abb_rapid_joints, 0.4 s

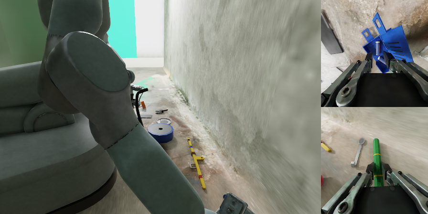R joints -79 45 20 41 42 18 -34, 279 -586 16, 70 12 -70, 15 -99 -2, 22. L joints 11 -36 81 -95 -79 41 -19, 277 267 55, 0 0 -100, -67 -74 0, 29. Camera -104 -749 558, 49 79 -36, 85 -52 0
T_ROB_R: MoveAbsJ [-79.5,45.2,19.7,40.5,42.1,18.3,-34.4], vmax, fine, tool0;
T_ROB_R: g_MoveTo 21.9;
T_ROB_L: MoveAbsJ [10.5,-36.1,80.7,-94.7,-79.4,41.3,-18.7], vmax, fine, tool0;
T_ROB_L: g_MoveTo 28.9;

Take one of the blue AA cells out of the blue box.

T_ROB_R: MoveAbsJ [-90.1,40.0,22.9,56.6,42.5,14.7,-26.8], vmax, fine, tool0;
T_ROB_R: g_MoveTo 0.0;
T_ROB_L: g_MoveTo 28.0;
